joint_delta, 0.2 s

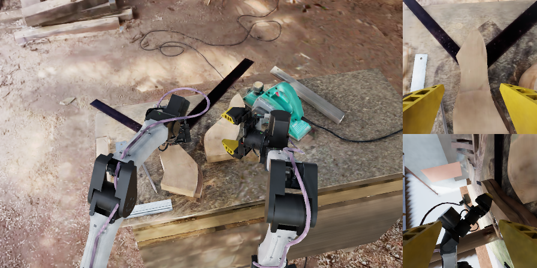R joints -19 93 48 22 -61 80, 416 -217 189, 70 69 -19, -26 0 -97, 94. L joints -34 137 122 -49 -19 -31, 501 -40 82, 53 4 -85, 4 -100 -3, 93. Camera -249 -9 1003, 62 -12 -77, -20 -98 0

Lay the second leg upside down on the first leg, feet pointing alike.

R500500500500500500501 L480402440463491486501
